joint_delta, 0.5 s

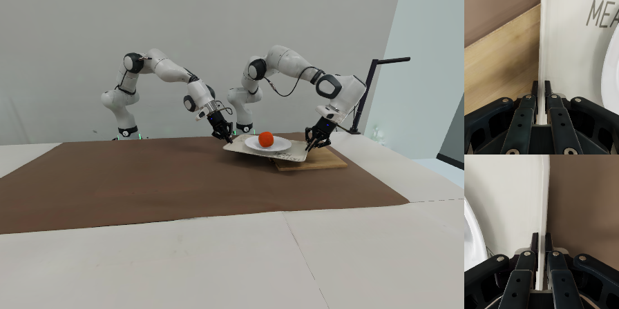R joints 58 36 -5 -94 23 161 63, 465 260 74, 23 49 -84, -38 -75 -54, 9. L joints 7 40 21 -74 -28 89 63, 604 619 73, -21 -39 -90, -42 -79 44, 9. Camera 1493 172 453, -91 9 -40, 10 99 -1

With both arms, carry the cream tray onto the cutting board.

R567658432761450416646492 L603630498739502382530491
